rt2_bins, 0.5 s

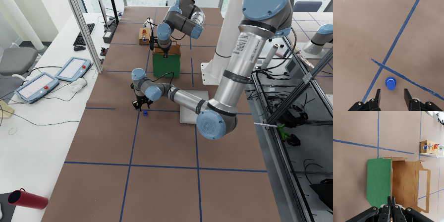R 422 63 255, 0 -54 -84, -1 -84 54, 4. L 558 420 67, 0 0 -100, -89 -46 0, 55. Camera 378 1109 1013, 2 -58 -82, -100 -4 -1

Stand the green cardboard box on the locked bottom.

0 128 132 126 125 128 128 254 128 128 128 128 128 128 96
